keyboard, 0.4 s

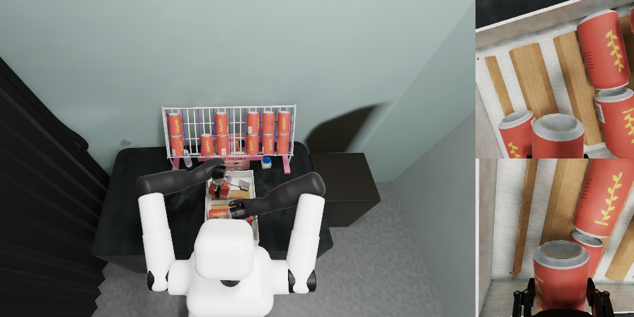R 18 1215 406, 3 98 21, -25 -19 95, 63. L -93 1211 570, 0 100 7, -26 7 -96, 63. Camera 1324, 0 84 54, 100 0 0

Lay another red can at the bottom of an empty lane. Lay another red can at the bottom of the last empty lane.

R> d10 r36 w55 i10 q12 l3 x13 L> a36 r38 w28 i5 e15 j2 x12
